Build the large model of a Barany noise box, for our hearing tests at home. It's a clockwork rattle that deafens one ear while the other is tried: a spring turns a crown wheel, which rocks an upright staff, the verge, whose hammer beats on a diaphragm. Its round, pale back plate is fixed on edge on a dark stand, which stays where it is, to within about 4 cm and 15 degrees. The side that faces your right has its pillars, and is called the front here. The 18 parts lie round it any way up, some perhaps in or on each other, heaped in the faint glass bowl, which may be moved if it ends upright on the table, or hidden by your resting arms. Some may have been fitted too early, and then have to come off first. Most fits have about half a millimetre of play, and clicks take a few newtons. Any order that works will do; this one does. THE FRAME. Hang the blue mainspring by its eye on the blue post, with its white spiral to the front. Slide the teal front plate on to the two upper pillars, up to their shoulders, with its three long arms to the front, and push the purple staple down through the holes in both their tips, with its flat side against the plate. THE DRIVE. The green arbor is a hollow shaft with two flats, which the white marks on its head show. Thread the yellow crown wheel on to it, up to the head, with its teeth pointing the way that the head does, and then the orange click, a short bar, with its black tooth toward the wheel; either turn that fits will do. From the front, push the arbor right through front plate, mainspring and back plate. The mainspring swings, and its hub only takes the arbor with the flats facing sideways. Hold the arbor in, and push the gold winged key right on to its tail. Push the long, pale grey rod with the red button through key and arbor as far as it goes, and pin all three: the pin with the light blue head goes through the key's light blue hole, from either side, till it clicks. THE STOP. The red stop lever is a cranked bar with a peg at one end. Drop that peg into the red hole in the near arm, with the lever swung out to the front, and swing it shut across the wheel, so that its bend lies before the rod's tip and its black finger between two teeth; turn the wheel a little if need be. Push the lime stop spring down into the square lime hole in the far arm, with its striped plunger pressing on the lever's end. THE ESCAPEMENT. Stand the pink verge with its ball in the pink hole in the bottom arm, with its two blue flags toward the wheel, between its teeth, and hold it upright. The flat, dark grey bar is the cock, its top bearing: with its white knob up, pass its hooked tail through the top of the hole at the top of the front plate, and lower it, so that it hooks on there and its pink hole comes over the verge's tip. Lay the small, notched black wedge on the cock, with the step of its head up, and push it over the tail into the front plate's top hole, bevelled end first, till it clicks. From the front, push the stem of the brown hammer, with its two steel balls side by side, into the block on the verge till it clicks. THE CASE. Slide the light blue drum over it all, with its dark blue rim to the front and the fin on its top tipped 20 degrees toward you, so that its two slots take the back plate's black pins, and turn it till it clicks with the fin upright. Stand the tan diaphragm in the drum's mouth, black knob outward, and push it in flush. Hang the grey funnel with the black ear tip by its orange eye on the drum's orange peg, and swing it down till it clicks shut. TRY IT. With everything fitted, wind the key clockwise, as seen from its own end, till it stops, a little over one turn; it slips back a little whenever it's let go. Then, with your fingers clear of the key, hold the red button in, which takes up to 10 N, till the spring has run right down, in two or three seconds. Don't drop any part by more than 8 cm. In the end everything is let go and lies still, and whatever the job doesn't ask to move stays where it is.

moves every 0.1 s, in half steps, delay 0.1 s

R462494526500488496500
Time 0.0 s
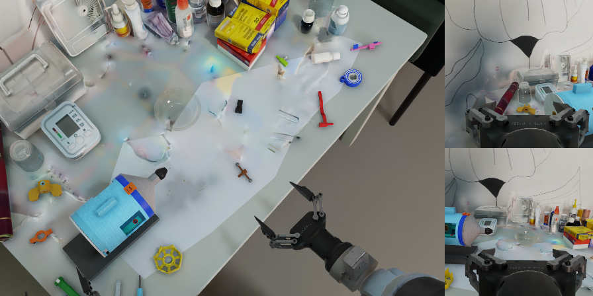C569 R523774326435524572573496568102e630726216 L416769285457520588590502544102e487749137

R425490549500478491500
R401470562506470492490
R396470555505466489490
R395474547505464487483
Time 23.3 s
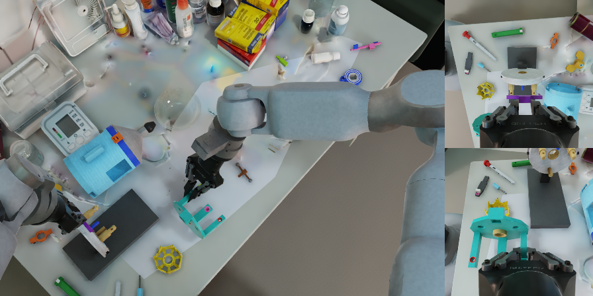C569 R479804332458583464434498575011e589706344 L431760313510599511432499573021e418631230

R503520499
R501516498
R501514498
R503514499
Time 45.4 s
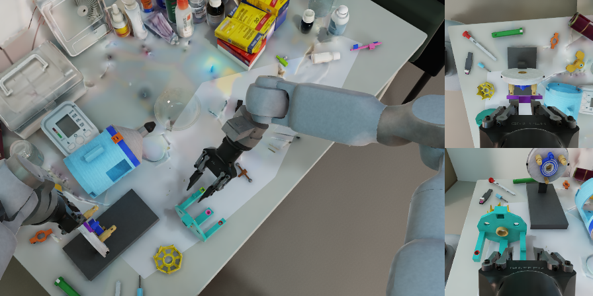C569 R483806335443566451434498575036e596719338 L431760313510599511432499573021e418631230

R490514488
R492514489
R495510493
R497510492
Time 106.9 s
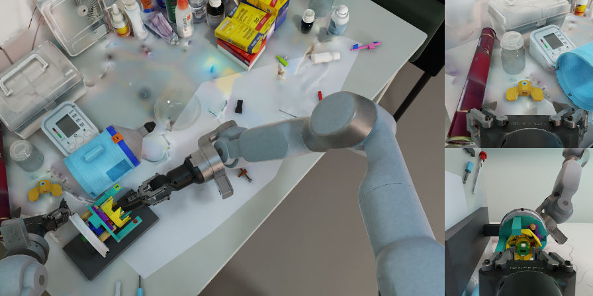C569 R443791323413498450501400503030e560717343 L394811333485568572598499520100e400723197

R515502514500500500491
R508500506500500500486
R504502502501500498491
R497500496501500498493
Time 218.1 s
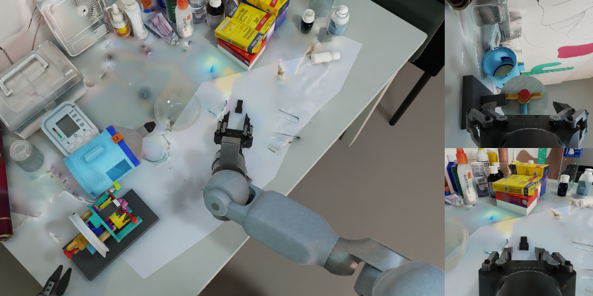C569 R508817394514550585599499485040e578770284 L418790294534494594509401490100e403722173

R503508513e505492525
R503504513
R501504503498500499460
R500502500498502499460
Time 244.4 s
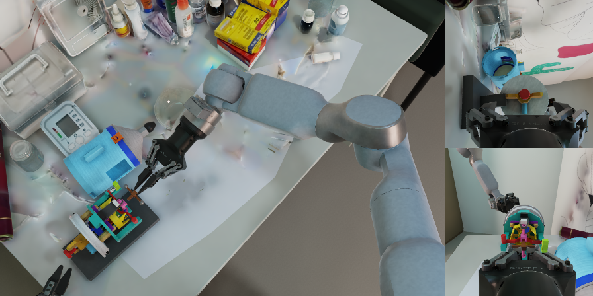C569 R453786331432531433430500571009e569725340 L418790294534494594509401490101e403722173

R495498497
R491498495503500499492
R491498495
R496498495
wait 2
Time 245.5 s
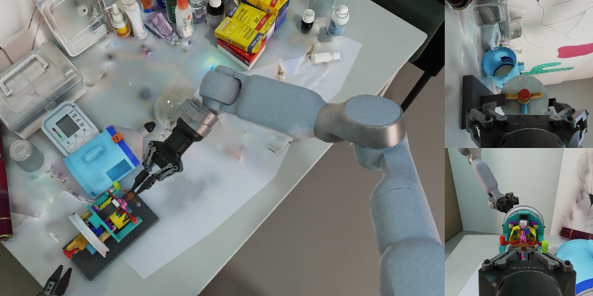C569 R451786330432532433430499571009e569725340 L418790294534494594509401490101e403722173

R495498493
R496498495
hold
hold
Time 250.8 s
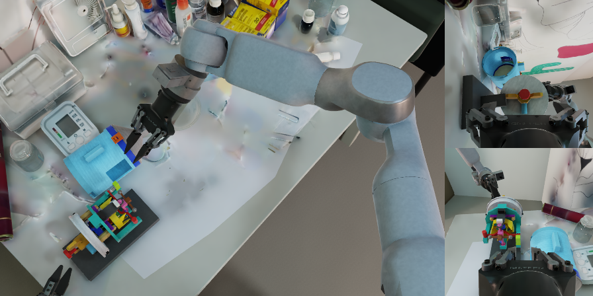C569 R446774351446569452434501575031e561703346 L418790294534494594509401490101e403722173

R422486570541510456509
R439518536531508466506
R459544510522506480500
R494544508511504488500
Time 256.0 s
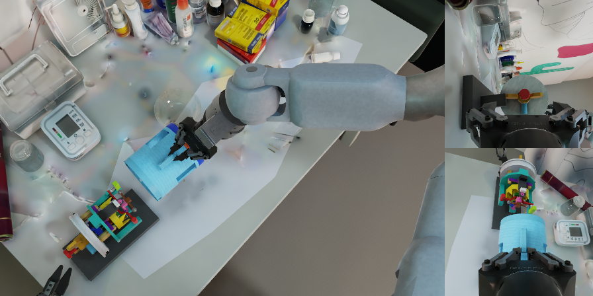C569 R473775344443581489437465569012e599692343 L418790294534494594509401490101e403722173

R464494468e477518506
R483492489e492514503
R495492504
R497492505
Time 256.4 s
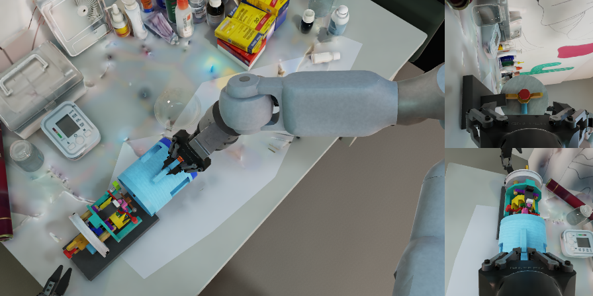C569 R469776339443581487436465568012e597695343 L418790294534494594509401490101e403722173

R497492505
R497492505
R497494505
R498496504
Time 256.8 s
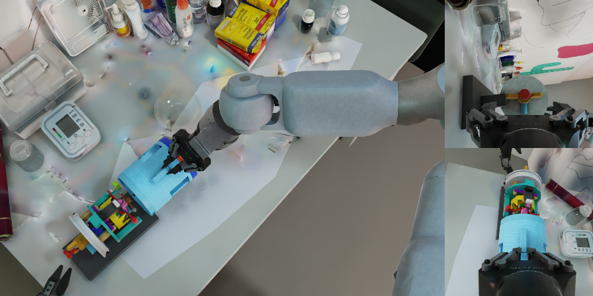C569 R469775340442581487436465568012e597695343 L418790294534494594509401490101e403722173

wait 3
R496498495
R490496493
R488496489
R487496486
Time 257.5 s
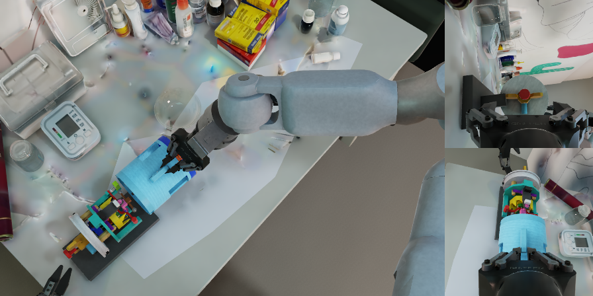C569 R468774340442581487436465568012e597695344 L418790294534494594509401490101e403722173

R487500486
R488500487
R491502487
R494502486
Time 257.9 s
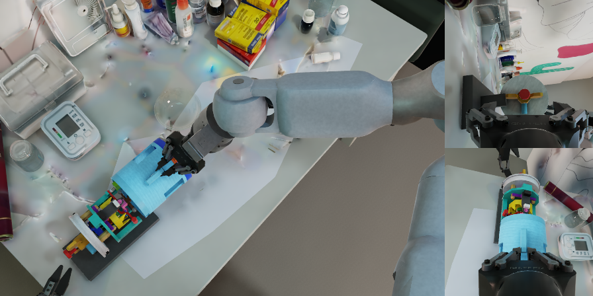C569 R466774338442581488436464568012e595695344 L418790294534494594509401490101e403722173

R495502484
R495502484
R492502485
R489502486
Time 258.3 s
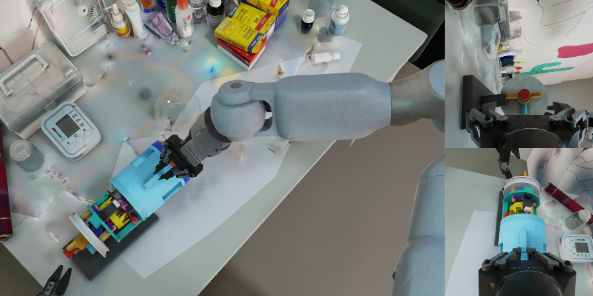C569 R465774336442581488436465568012e594695344 L418790294534494594509401490101e403722173

R492502489
R494500490
R494500490
R494500490
R496500491
R496500491
R496500491
R496500491
R496500491
R496500491
R496500491
R496500491
R496500491
R501500494
R505500498
R505500498498500504490
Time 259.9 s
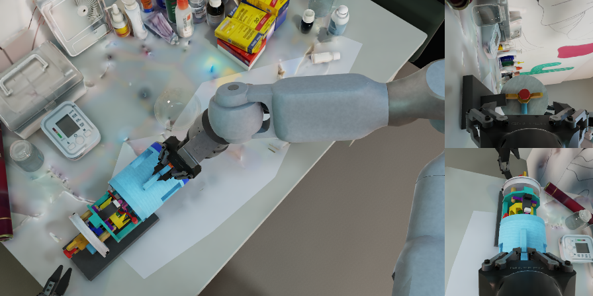C569 R465774336442581488436465568012e594695345 L418790294534494594509401490101e403722173

R505502498
R503502499
hold
hold
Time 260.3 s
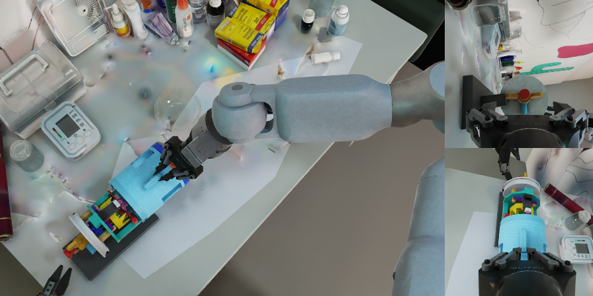C569 R465774336441580488437464569012e595696344 L418790294534494594509401490101e403722173

hold
R503500499498498499490
R501500498
R498500499
R496500498
R495500497
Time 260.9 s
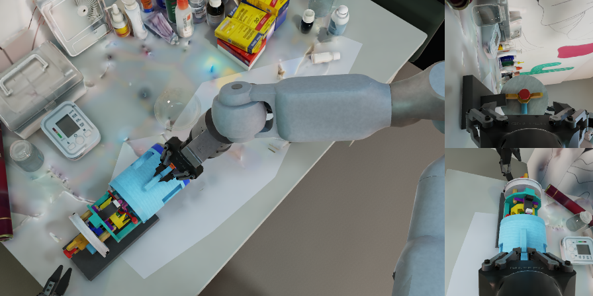C569 R465774335441580486436465569012e594696344 L418790294534494594509401490101e403722173

R494500495
R494500495
R497500496
hold
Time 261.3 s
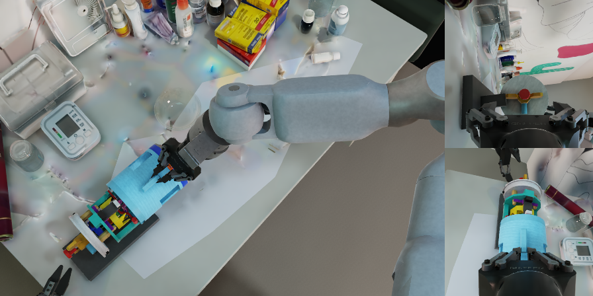C569 R464774335441580487436465569012e593696345 L418790294534494594509401490101e403722173

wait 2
R487502486
R474502476
R471500469
R477500475
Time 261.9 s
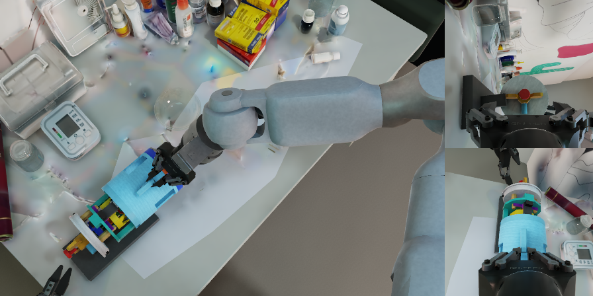C569 R460774331441580487436465569012e590696345 L418790294534494594509401490101e403722173

R480500481
R488500489
R491500491
R491500491
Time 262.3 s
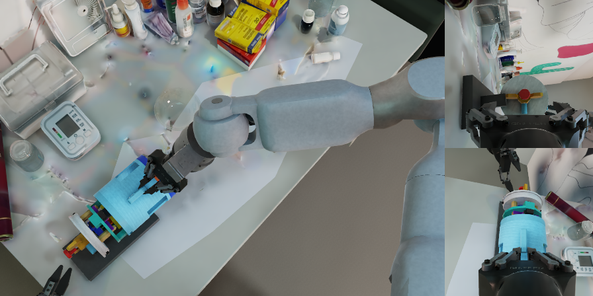C569 R457774328441580487436465568012e587697346 L418790294534494594509401490101e403722173

R488500487e484488505
R491500491e486486506
R493502492
R491502491
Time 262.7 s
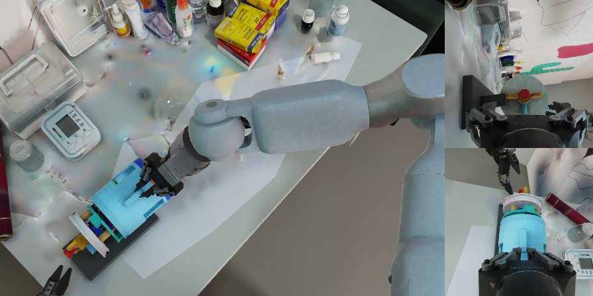C569 R455774326441580486436465569012e585696347 L418790294534494594509401490101e403722173

R493502492
R497502496
hold
hold
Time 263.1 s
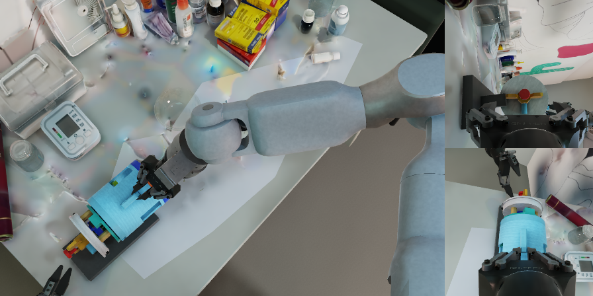C569 R454774325441580486436465568012e583696347 L418790294534494594509401490101e403722173

hold
R500504500
R501506498
R499504497
R497502496
R496500495e487484504
R494500495e487482504
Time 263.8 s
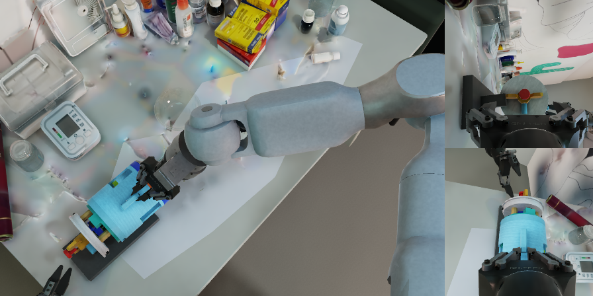C569 R454775325441580486436465569012e582696347 L418790294534494594509401490101e403722173

R494500495
R493500492
R496500495
hold
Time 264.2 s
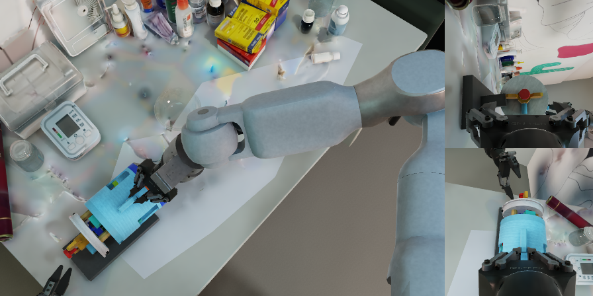C569 R453775324441580486436465569012e581694348 L418790294534494594509401490101e403722173

hold
hold
R492498494501500498490
R485498486
R486498488
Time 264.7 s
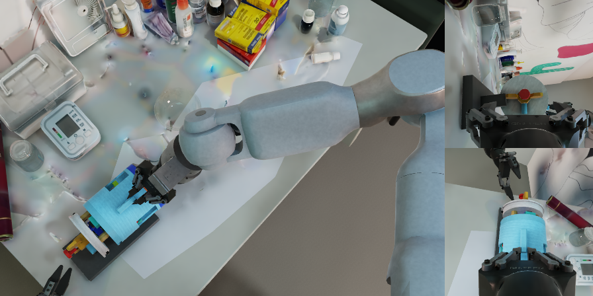C569 R451775322442580487436465568012e579694348 L418790294534494594509401490101e403722173

R488498492
R488498492e482482504
R488498489e480478503
R491498495
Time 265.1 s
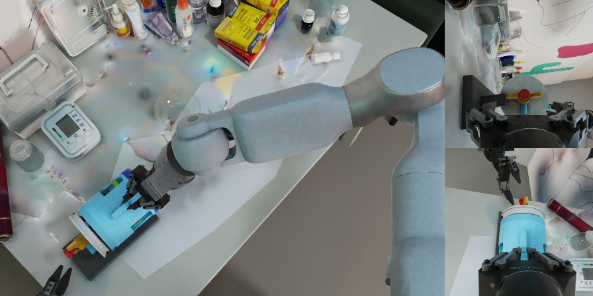C569 R449775320442580487436465569012e576693348 L418790294534494594509401490101e403722173

R492498494
R491498495
R490500493e483482503
R494500495e486482502
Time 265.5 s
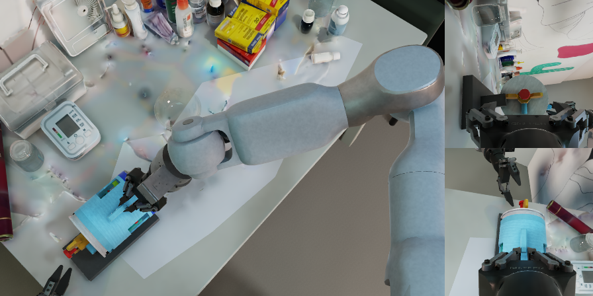C569 R448775319442581487436465569012e574691349 L418790294534494594509401490101e403722173

R496500498
R496500498
R495500497
R495500497
R496500498
R496500498
R496500498
R495500497
R495500497
R496500498
R496500498
R496500498
hold
R499500497503498504490
R496500494
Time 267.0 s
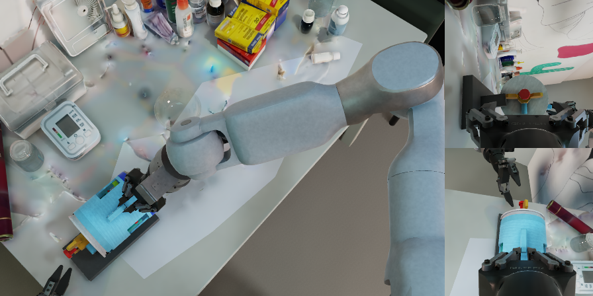C569 R447775319442580487436465568012e573689349 L418790294534494594509401490101e403722173

R493500492e488482501
R491500491e481476502
R491498491
R494498495
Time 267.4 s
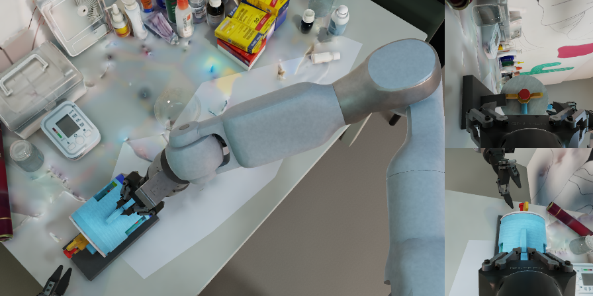C569 R446775318441580488436464568012e571687349 L418790294534494594509401490101e403722173

R497498496
R497500496
R497500496
R497500496
R497498496
R496498498
R497500496
R497500496
R497498496
R497498496
R496498498
R497500496
R496498500496500495490
R492496503491500491490
R490496506488500489490
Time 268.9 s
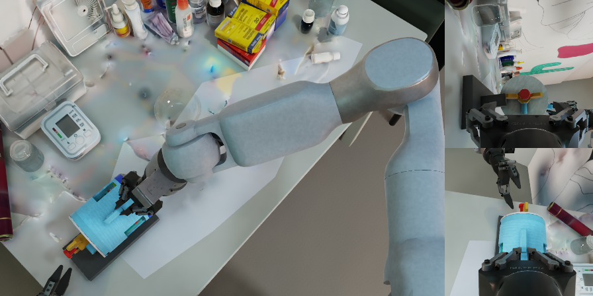C569 R446774318444582485435468569012e569685349 L418790294534494594509401490101e403722173

R492498507488500489490
R491498509486500488490e465470498
R491498509487500486490e461466498
R490498511487498486490
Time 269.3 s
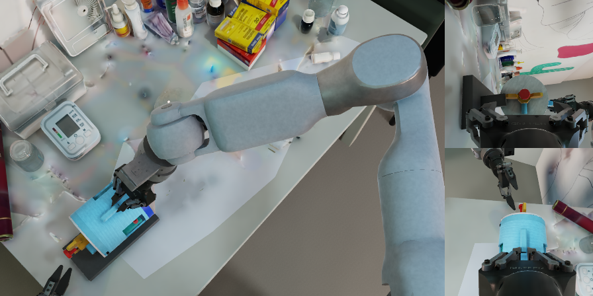C569 R444774319452584477433481572012e563682349 L418790294534494594509401490101e403722173

R491498509487500486490
R491498509486500488490
R491500509488500489490
R491500509488500489490e461486493
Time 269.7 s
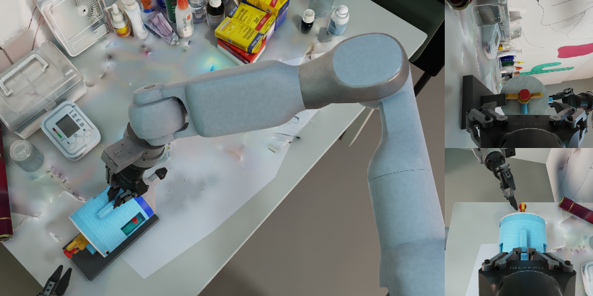C569 R443773321459586470432492573012e556680348 L418790294534494594509401490101e403722173

R492500507488500489490e459484493
R495500506495500493490
R496500503
hold
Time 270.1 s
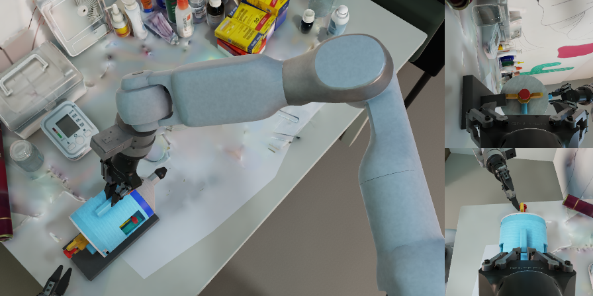C569 R442773321464586464431501573012e551678347 L418790294534494594509401490101e403722173

hold
hold
R497500501500500500523
R497500501500500500523
R499500502500500500520
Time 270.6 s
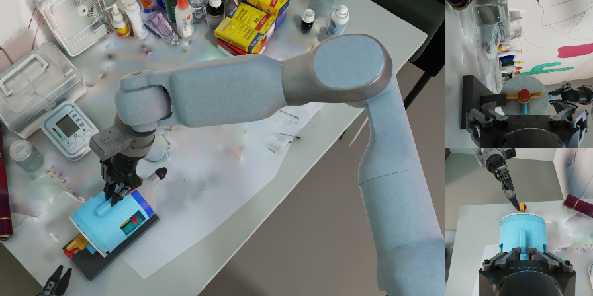C569 R441773321464586464431501573028e550678347 L418790294534494594509401490101e403722173

R501500503500500500506
hold
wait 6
R507484508 L505496516497498496500
R513470514 L513494531496498495500
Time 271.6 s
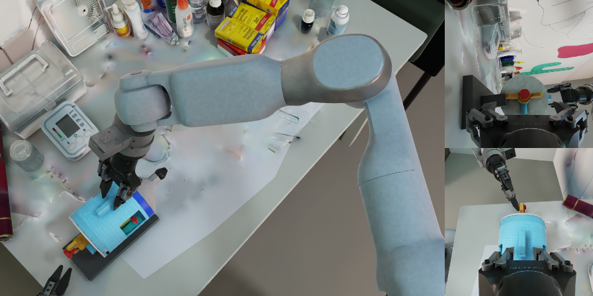C569 R442772322464586464431502573034e551677347 L418791295533495594509401491101e403722174

R518450523 L518490536
R521438524 L515490532499500497500
R513456518 L507496517
R530472515 L507494513
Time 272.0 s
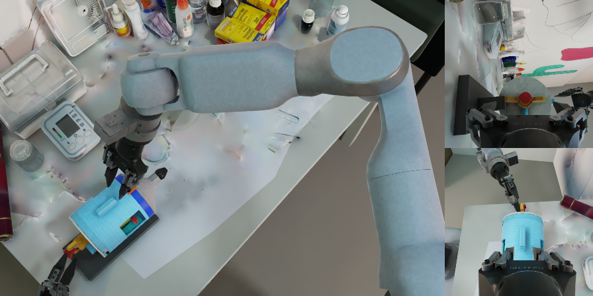C569 R445762327463586465431501573034e557672347 L421789301532496595507401493101e403723175

R550480512 L506498514
R551478519 L507496517
R544484511 L504496513
R537490507 L500496509
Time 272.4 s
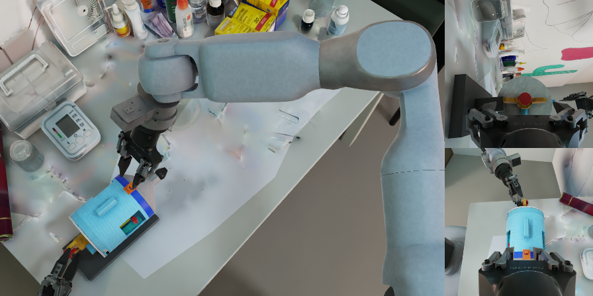C569 R455759329464586464431501573034e564670347 L422790303532496594507400493101e403723176

R530494507 L501496507
R525494504e520482497 L503498508
R521496504e515482497 L504498506
R516496504 L502498505
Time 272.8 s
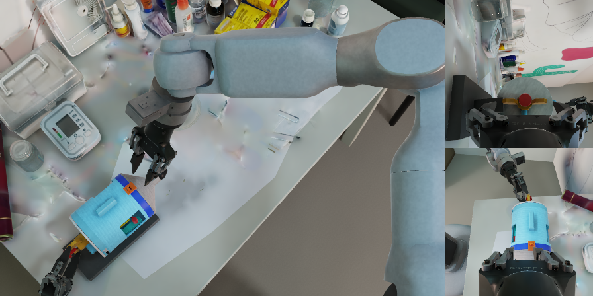C569 R460758331464586464431501573034e569668347 L422789304533496594507400493101e403724176

R514496503 L500496504
R515496501 L499496506
R516498504 L501496507
R513498502 L502498505
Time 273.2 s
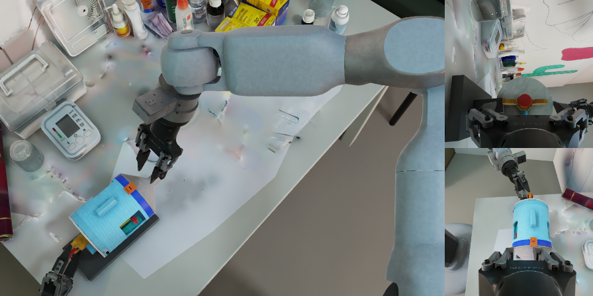C569 R462757331464586464431501573034e571667347 L422789304532496594507400493101e403724177

R506498501 L501498503500500500495
L499498502500498500495
L499498502501498498490
L500498500500500500490
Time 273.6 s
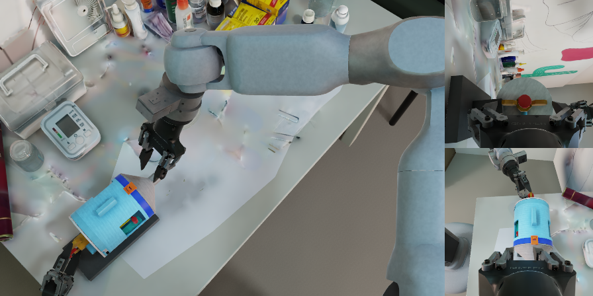C569 R463757332464586464431501573034e573666347 L422789305532495595507401493095e403724177

L500502500500500500490
L500502500500500500490
L500500500500500500490
L500500500500500500490
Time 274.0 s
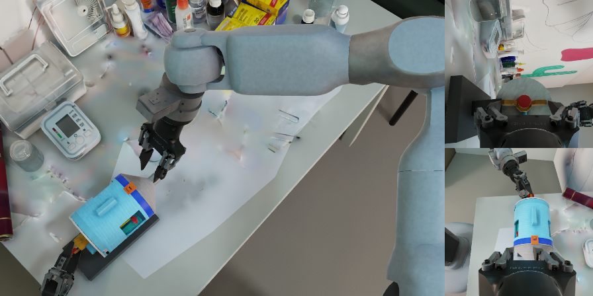C569 R463757332464586464431501573034e573666347 L423789305532495595507400493081e403724177

L500500500500500500490
L500500500500500500490
L500498500500500500495
L500498500500500500495
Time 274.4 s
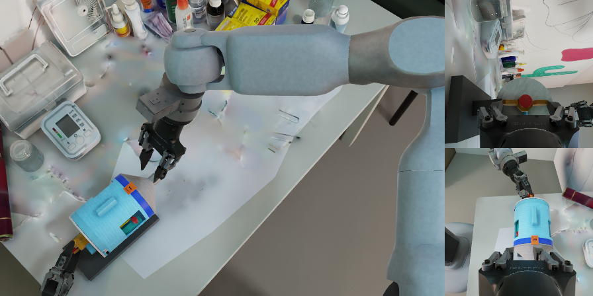C569 R463757332464586464431501573034e573666347 L422789305532496595507400493078e403724177

L500500500500500500495
L500500500500500500505
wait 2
L503498499516510517500
L503498499533520537500
L500498500538522544500
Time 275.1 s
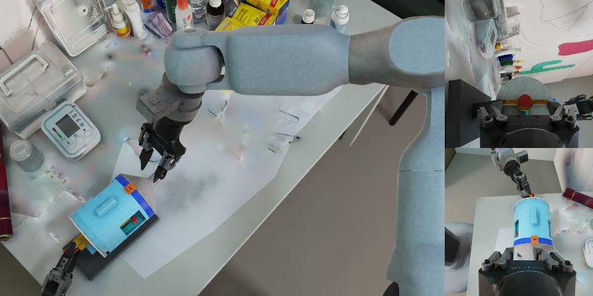C569 R463757332464586464431501573034e573666347 L423789305537492593516402485078e403726180

L500500500536522543500
L500500500530526547500
L500500500526528549500
L500500500521528551500e497500541
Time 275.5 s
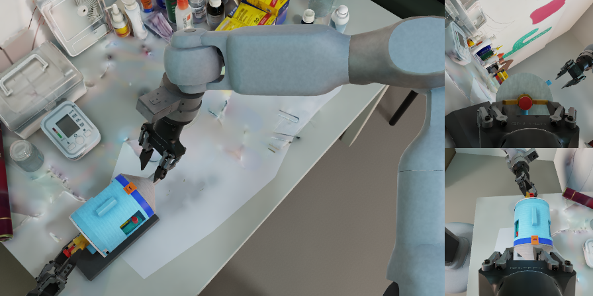C569 R463757332464586464431501573034e573666347 L423789304557487581541419458078e404730191

L500502500518528552500e493490530
L499500502516524553500
L499500502515522555500
L499500502518516557500
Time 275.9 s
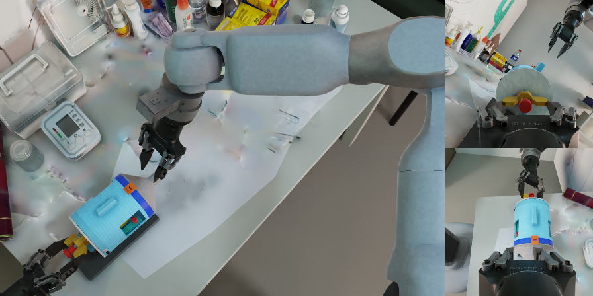C569 R463757332464586464431501573034e573666347 L423790304575506566559449437078e401725196

L499500502523512557500
L501498503525508556500
L501498503526504554500
L501498503529500553500
